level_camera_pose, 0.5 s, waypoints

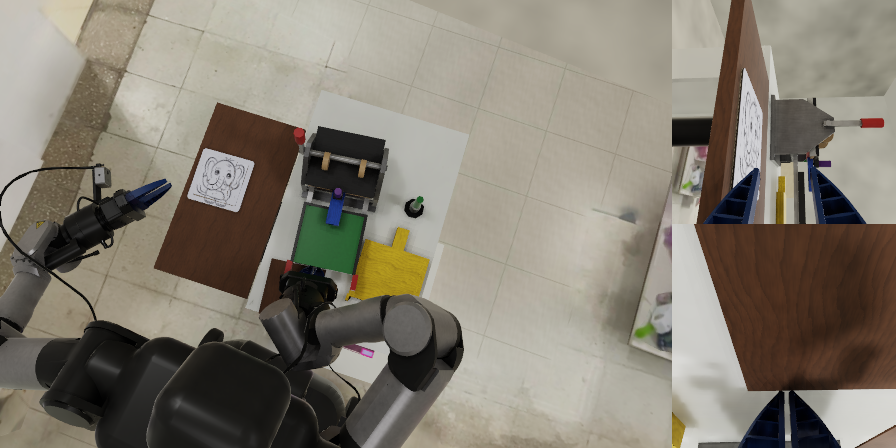R -54 1225 121, 10 87 49, -98 0 21, 3. L -400 1197 305, 86 2 51, 2 -100 1, 33. Camera 1245, 0 98 18, 100 0 0
R487806280510587549402500521003 L400799326586502551502400501033

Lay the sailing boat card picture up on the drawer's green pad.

R487808281511587549402500521002 L403791311587501549501400500034
